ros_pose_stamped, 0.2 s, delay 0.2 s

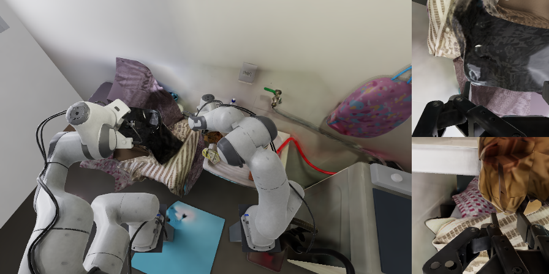R 551 -21 27, 0 0 -100, -94 34 0, 30. L 349 352 381, 46 -2 -89, 0 100 -2, 87. Camera -134 11 1106, 51 -2 -86, 0 -100 3
right_pose: {position: {x: 0.5506, y: -0.0212, z: 0.0274}, orientation: {x: -0.575, y: 0.818, z: -0.002, w: 0.000}}
right_gripper: {position: 0.0302}
left_pose: {position: {x: 0.3492, y: 0.3524, z: 0.3810}, orientation: {x: -0.003, y: 0.971, z: -0.011, w: 0.238}}
left_gripper: {position: 0.0872}

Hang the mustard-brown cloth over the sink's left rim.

right_pose: {position: {x: 0.5503, y: -0.0191, z: 0.0272}, orientation: {x: -0.574, y: 0.819, z: 0.002, w: 0.000}}
right_gripper: {position: 0.0449}
left_gripper: {position: 0.0873}
